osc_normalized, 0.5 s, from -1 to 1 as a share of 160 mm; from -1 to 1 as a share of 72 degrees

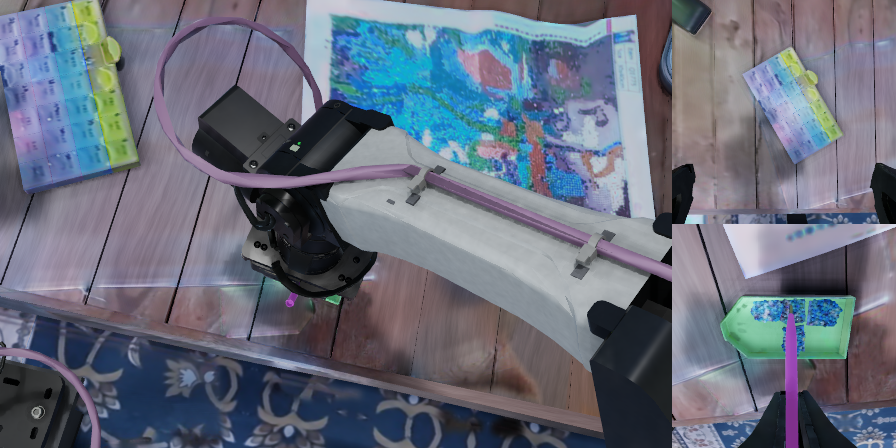R 178 22 67, 0 1 -100, -15 -99 -1, 6. L 276 353 317, 45 -1 -89, 1 -100 2, 90. Camera -5 5 717, 34 0 -94, 21 -97 8

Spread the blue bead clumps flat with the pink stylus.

[-0.002, -0.005, -0.018, 0.003, 0.003, -0.125, 1.00, 0.000, 0.000, 0.000, 0.000, 0.000, 0.000, -1.00]
